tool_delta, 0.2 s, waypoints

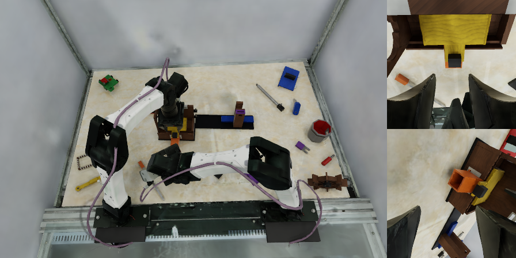R -105 881 399, -32 75 58, -35 -67 66, 75. L -117 845 504, 1 98 19, 100 0 -4, 43. Camera 963, -3 86 51, 100 4 0

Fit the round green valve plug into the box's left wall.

R500500500500500500501 L497502490499501501501
